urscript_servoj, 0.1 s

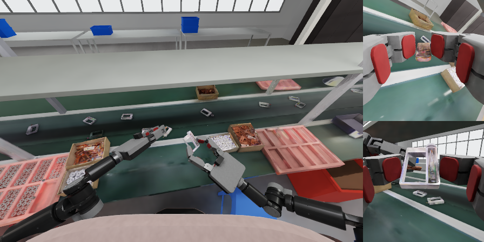R joints -93 61 -152 76 -157 -50 -8, 425 -56 228, 65 74 17, 75 -66 -2, 33. L joints -76 -71 147 -118 51 33 -87, 529 112 213, 80 -53 -28, -33 -78 53, 20. Torso joints 76. Base. Camera 80 1 751, 68 -1 -73, 0 -100 1
servoj([-1.6301, 1.0704, -2.6545, 1.3352, -2.7318, -0.8740, -0.1459]) # right
rq_move(177) # right
servoj([-1.3342, -1.2436, 2.5683, -2.0636, 0.8854, 0.5742, -1.5171]) # left
rq_move(206) # left
set_torso([0.076])
set_base([0.000, 0.000, 0.0000])

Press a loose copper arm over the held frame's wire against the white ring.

rq_move(198) # right
servoj([-1.3359, -1.2382, 2.5644, -2.0651, 0.8765, 0.5593, -1.5202]) # left
set_base([0.000, 0.000, -0.0002])
